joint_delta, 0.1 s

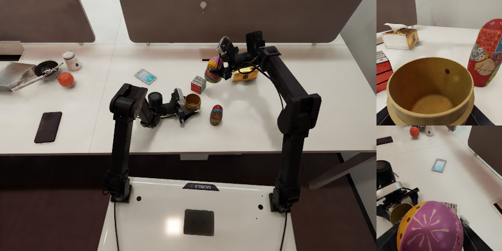R joints 16 122 117 -41 -45 -38, 494 -37 221, 26 81 -52, 95 -31 -1, 64. L joints -14 131 53 69 56 10, 417 48 39, 32 -94 -10, -94 -33 1, 73. Camera -187 45 866, 51 2 -86, 6 -100 1

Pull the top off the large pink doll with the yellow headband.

R500504505498500496488 L500500500500500500488
